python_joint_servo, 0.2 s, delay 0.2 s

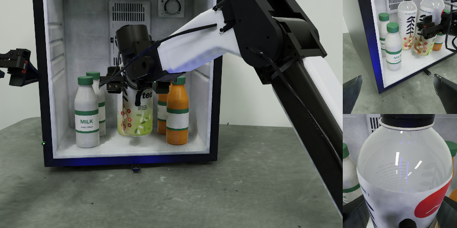R joints 48 127 104 6 29 11, 502 110 199, 91 27 -30, 28 -96 -2, 65. L joints 5 33 39 -27 19 8, 263 271 252, 90 -23 -38, -24 -97 0, 87. Camera -339 -108 346, 96 15 -25, 16 -99 0
right.servo_j([0.837, 2.225, 1.816, 0.096, 0.512, 0.186])
right.gripper.move(0.065)
left.servo_j([0.095, 0.579, 0.680, -0.474, 0.325, 0.134])
left.gripper.move(0.087)

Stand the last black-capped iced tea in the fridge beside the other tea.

right.servo_j([0.836, 2.306, 1.895, 0.078, 0.487, 0.178])
right.gripper.move(0.060)
left.gripper.move(0.088)
